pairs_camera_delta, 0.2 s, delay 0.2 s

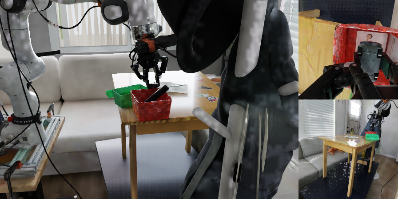R 14 -56 1024, 16 91 39, -93 28 -26, 34. Camera 472, 0 -92 -38

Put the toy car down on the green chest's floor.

position x=-2 y=-5 z=-2 rotation rx=+0.5 ry=-0.1 rz=+0.5 grip=-34
